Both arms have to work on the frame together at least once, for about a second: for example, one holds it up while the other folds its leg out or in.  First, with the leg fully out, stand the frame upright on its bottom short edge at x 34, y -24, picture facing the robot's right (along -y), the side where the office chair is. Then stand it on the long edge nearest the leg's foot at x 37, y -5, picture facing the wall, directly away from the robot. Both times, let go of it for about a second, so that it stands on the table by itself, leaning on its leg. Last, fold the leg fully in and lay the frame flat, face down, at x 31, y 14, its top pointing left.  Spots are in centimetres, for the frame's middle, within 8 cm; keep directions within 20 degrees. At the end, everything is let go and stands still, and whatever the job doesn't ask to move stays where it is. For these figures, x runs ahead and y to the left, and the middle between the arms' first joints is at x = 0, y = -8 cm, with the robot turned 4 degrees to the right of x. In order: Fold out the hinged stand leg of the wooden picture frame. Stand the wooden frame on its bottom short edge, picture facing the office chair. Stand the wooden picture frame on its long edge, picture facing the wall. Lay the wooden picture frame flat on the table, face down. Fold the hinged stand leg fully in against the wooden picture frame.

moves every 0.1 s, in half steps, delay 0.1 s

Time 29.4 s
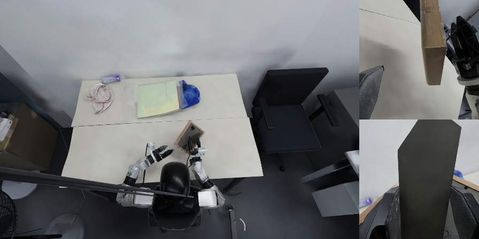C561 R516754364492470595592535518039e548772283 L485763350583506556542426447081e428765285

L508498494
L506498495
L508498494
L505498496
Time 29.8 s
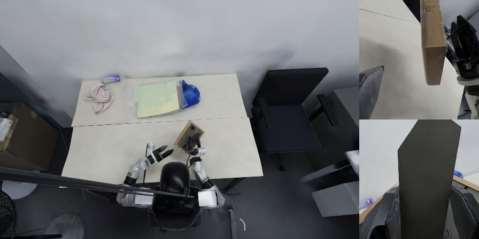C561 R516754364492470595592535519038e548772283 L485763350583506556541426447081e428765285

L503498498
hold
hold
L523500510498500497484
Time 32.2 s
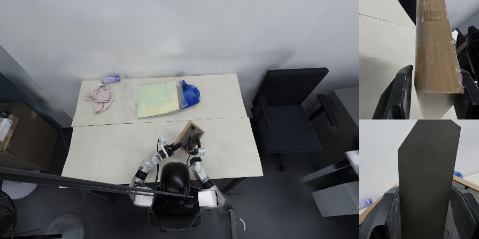C561 R517754363492470595592535518039e548772283 L500764358582504557538423449028e439769295

R500498487504500502490 L502494499
R500496490 L501494502
R498498494 L498494504
R495498496 L496496505
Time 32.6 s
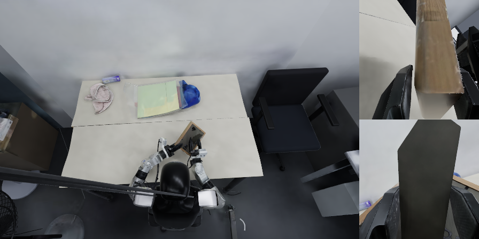C561 R518754362494469595592535518039e548772281 L501764358583504555538423448028e439769295

R495500496 L496496505
R495500496 L496498505
R495500496 L497498502
R496500498 L497498502
R496500498 L497498502
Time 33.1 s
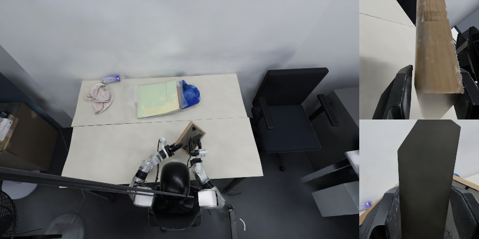C561 R518754362494468595592535518039e548772281 L501763358584503555537423448028e439769295

R496500498500498500520 L497498502
R496500498500498500520 L497498502
R494502499500498500518 L497498502
R504510505 L504504495
R504510505 L504504495
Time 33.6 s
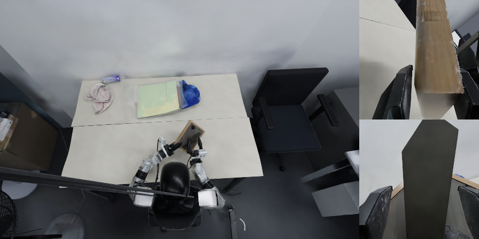C561 R516753361492466594591535521057e548772281 L500763359582502557538423448028e439769295

R504506502 L502502496
R503504500 L503502498
R503510480
R504516459
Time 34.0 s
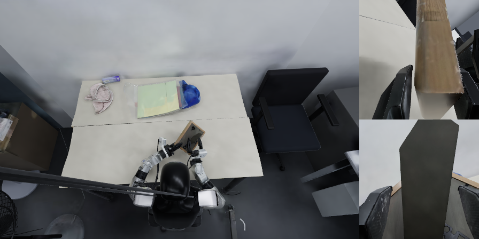C561 R517754361493468594592535519057e548772280 L501763358583503556538423448028e439769295

R503516442
R504510439
R502508456502500493523 L506500498512506509490
R501506474499502488523 L511498494523512517490
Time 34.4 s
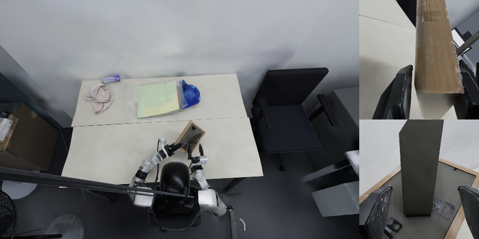C561 R518758353494470595592535518062e549772273 L501763358583503556538424448028e439769296

R502506483495504484514 L514494499534516524490
R507512482492504483500 L513492507535516526490
R510514480494504482500 L513490513536514528490
R511514479494504482500 L511492514535514529490
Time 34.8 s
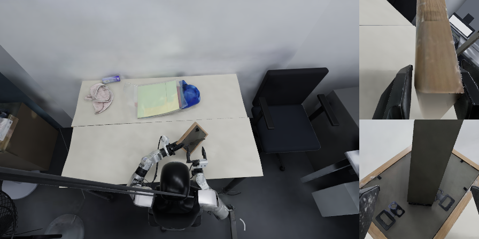C561 R519760349493473596595527515080e551770269 L504761358588504548540440431028e438766300

R513512480494506482500 L511492514535512529490
R513510480494506482500 L509490516535512529490
R511512481494504482500 L508490517536512528490
R513512480494504482500 L506490518537512529490
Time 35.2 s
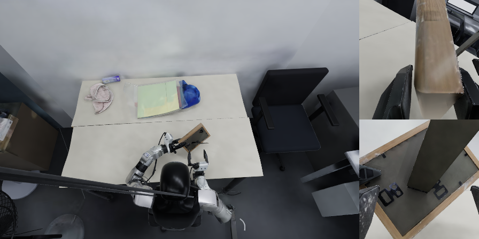C561 R521763346493478597598518511080e553768265 L507760359591510540541462417028e438762306

R512512483492504483500 L505490519536512530490
R511512484493504485500 L505488519536510530490
R512512486493504485500 L502488519535510529490
R512512486495504484500 L500486520535510529490
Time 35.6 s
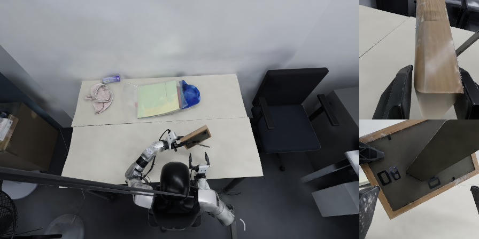C561 R523766343493483598599509509080e555766262 L509758360592518533536486408028e438757312

R510512487494504482500 L499486521536510530490
R509512488493504485500 L499486521534510532490
R509512488493504485500 L497486522534510532490
R509512488493504485500 L495486524534508532490
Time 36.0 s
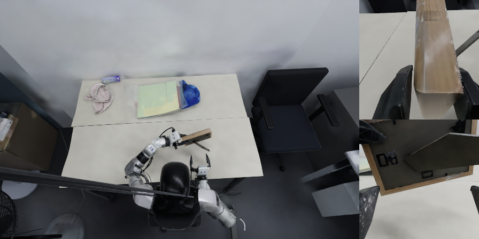C561 R524768341493487599600500507080e557764260 L511756361592529528526510404028e438751316

R507512490493504485500 L494486522536508530490
R508512491493504485500 L494484522536510530490
R507510492493502485500 L494484522534510532490
R507510492493502485500 L493482523534510532490
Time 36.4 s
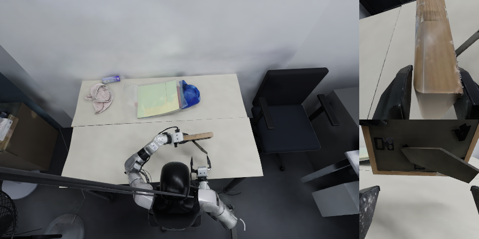C561 R525770339495491599600491505080e557763259 L512755362588540524512531406028e439745320

R505510494495502486500e499496488 L490484523534508532490
R505510494496502485500e496498488 L490484523534508532490
R506510495496502485500 L493484523534510532490
R505508496495502486500 L493484523533510530490
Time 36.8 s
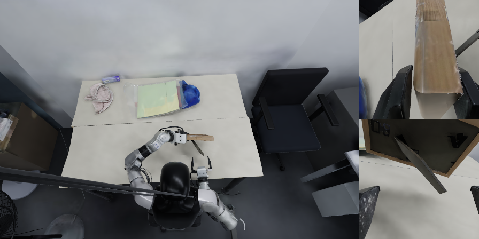C561 R527772339496494600599484503080e557762258 L512754362583551523496546411028e440739323

R503508498496502488500 L493484523533510530490
R503508498496502488500 L493484520533510530490
R505508496496502488500 L495482519535512529490
R505508496496500488500 L496484518535512529490
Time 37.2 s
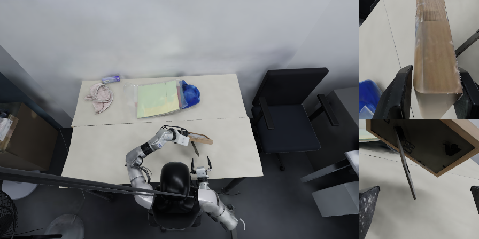C561 R527774338496497600597477503080e558762257 L512753362573564524473559424028e442733325

R503506498496500488500 L498484517535512529490
R503506498496500488500 L498484517533512530490
R503504498497502490500 L499484516532514528490
R503504498497502490500 L502486516532514528490
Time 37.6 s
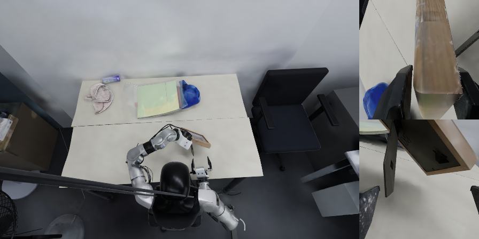C561 R527775338496499600595470504080e558761257 L513753361563573526452563439028e445728326

R503504498497502490500 L502486516533514527490
R503504498497500490500 L502486516533514527490
R503504498497500490500 L504486515533514527490
R503502498497500490500 L505488514532516526490
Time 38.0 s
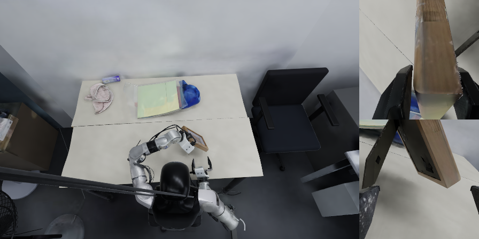C561 R528775338496500600594465503080e558761257 L514754359553580530433560457028e448724327

R503502498497500490500 L507488512532516526490
R503500498498500491500 L507488512532516526490
R503502498498500491500 L511486511534516524490
R503500498498500491500 L510486513533516523490
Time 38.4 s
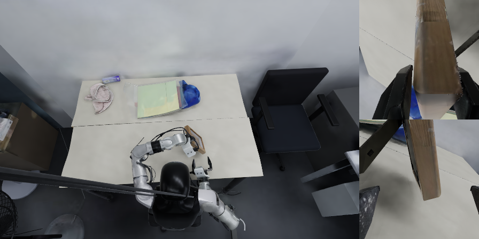C561 R528776338496501600592460504080e559760258 L516755357542584535417551477028e453721328

R503500498498500491500 L516488508529514518490
R503500498498500494500 L520488503523510513490
L517498509516502505490
L512504516512496496490
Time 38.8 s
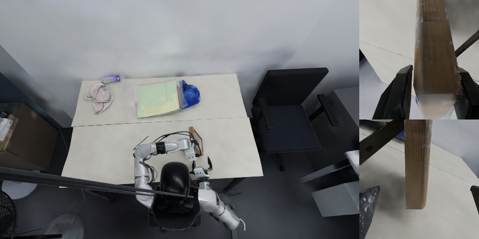C561 R528776338496502600590457504080e559760258 L519757354536585540409541495028e457719328

L507504522510492493490
L507502522508492491490
L509498521508492491490
L509496521508492491490
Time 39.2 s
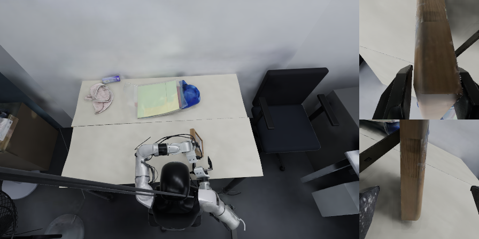C561 R528775338496502600590456504080e560760258 L520761353535585541408540496028e458721328

L509496521507492492490
L507498520505492494490
L508502517504494495490
L505500516504494495490
